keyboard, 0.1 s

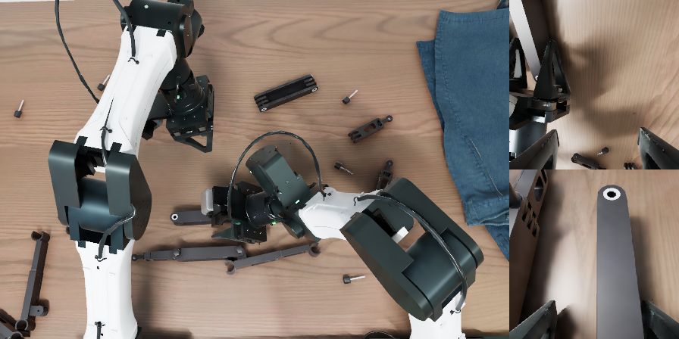R -89 893 217, -79 61 -6, -6 2 100, 52. L -100 771 340, 25 93 -27, -3 29 96, 52. Camera 907, -2 94 34, 100 2 0

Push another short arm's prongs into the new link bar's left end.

R> r2
